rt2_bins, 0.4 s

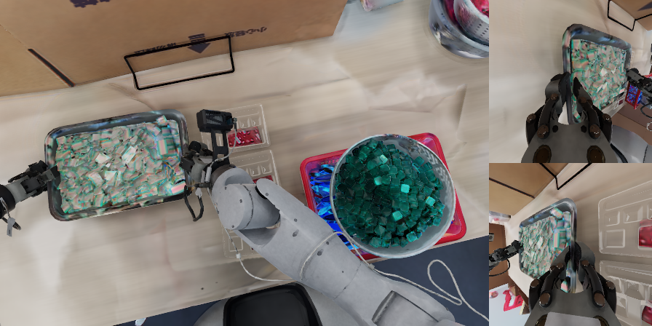R 476 111 59, 67 42 -61, -6 -79 -61, 6. L 494 399 61, 46 -52 -72, -5 -82 57, 6. Camera 237 39 926, 21 -5 -98, -22 -98 0

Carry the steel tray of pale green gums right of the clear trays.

0 128 128 128 128 128 128 255 128 128 128 128 128 128 255
